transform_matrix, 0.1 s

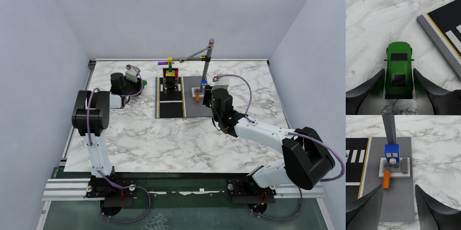R 393 -145 159, 96 1 -27, 1 -100 2, 44. L 538 220 40, 82 -43 -37, -46 -89 2, 39. Camera -108 40 840, 49 -1 -87, -1 -100 0
right matrix: 0.273 0.011 0.962 0.393 0.023 -1.000 0.005 -0.145 0.962 0.021 -0.274 0.159; gripper: 0.044
left matrix: 0.336 -0.456 0.824 0.538 -0.152 -0.890 -0.431 0.220 0.929 0.019 -0.368 0.040; gripper: 0.039

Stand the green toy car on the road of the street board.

right matrix: 0.273 0.009 0.962 0.393 0.023 -1.000 0.003 -0.145 0.962 0.021 -0.273 0.159; gripper: 0.045
left matrix: 0.307 -0.457 0.835 0.539 -0.147 -0.889 -0.433 0.221 0.940 0.010 -0.340 0.063; gripper: 0.000
